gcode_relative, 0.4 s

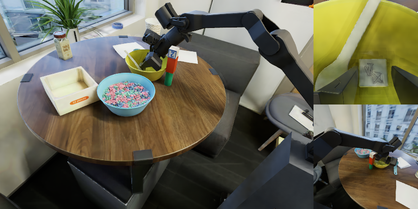R 633 -29 38, 58 27 -77, 43 -90 1, 36. Camera 269 497 405, 35 -65 -67, -83 -55 10

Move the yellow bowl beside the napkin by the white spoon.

G91 G1 X-9.4 Y-13.9 Z39.1 A4.5 B2.0 C-12.7 S36.6
